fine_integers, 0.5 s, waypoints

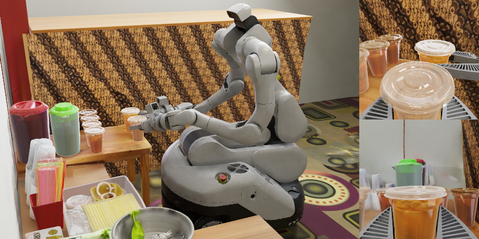R 416 -389 168, 96 26 6, 26 -97 0, 70. L 413 -258 164, 36 -85 -37, -92 -39 0, 80. Base. Camera 725 1669 908, -25 -91 -34, -96 27 0
41576,-38907,16838,-20157,-2687,-21362,6996,41305,-25798,16410,18285,-12051,12330,7982,0,0,0

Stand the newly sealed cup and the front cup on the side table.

41458,-38974,16451,-20160,-2684,-21356,6784,40951,-26188,16113,18225,-12102,12289,7657,-6,-7,-3
